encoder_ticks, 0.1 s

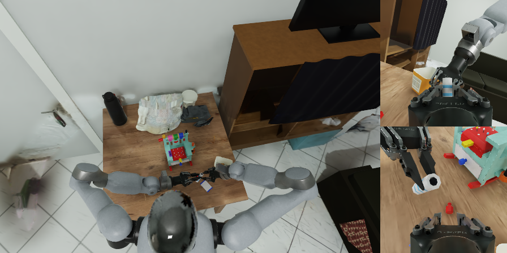R joints 35 34 -115 110 59 -5 -15, 373 -128 42, 15 60 -78, 97 -22 2, 32. L joints 1 -41 91 -112 -74 -25 0, 341 -106 137, 29 -94 -18, -89 -33 31, 20. Camera -81 -37 1403, 52 0 -86, 3 -100 2
2444,2439,735,3302,2725,1997,1879,32,2057,1576,3084,772,1210,1763,2043,20

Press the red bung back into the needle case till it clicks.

2422,2436,739,3291,2737,2015,1890,32,2057,1576,3084,772,1210,1763,2043,0
